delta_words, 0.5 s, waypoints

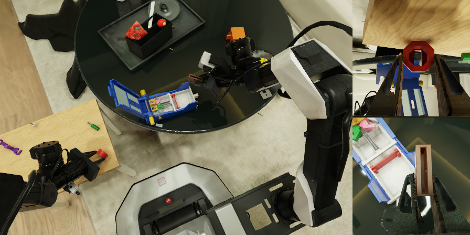R 74 637 360, -76 61 22, 31 3 95, 14. L -257 715 124, 40 75 52, -80 0 60, 34. Camera 742, 0 94 34, 100 0 0

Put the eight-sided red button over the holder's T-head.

R right 94 down 71 near 4 tipnear 3 cw 18 tipright 9 close 14 L right 0 close 13
